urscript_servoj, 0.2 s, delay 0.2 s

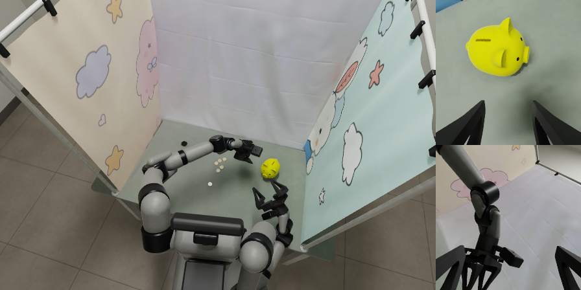R joints 58 4 36 -146 23 -56 -65, 244 -195 282, 67 64 37, 18 -63 75, 89. L joints -46 15 -59 -89 0 20 -56, 440 -169 144, -9 -63 -77, -91 37 -20, 44. Camera -147 -32 1242, 51 3 -86, 8 -100 1
servoj([1.0122, 0.0684, 0.6347, -2.5462, 0.4091, -0.9820, -1.1402]) # right
rq_move(3) # right
servoj([-0.8038, 0.2581, -1.0298, -1.5607, -0.0039, 0.3578, -0.9698]) # left
rq_move(130) # left

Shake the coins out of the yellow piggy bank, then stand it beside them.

servoj([-0.7828, 0.1951, -1.0229, -1.4858, -0.0339, 0.3193, -0.9727]) # left
rq_move(133) # left
